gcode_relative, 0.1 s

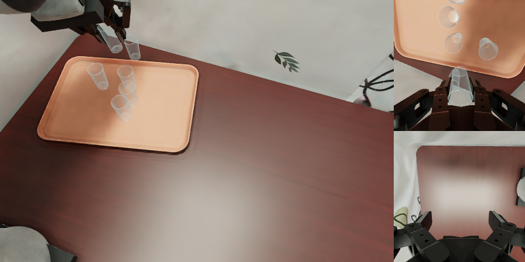R 328 -309 316, 0 0 -100, -100 -1 0, 85. L 427 334 107, 26 -2 -97, -40 91 -12, 28. Camera 89 29 494, 45 18 -88, 35 -94 -1

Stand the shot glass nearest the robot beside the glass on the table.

T2 G91 G1 X0.6 Y10.4 Z-0.8 A1.5 B-0.6 C-0.4 S27.4
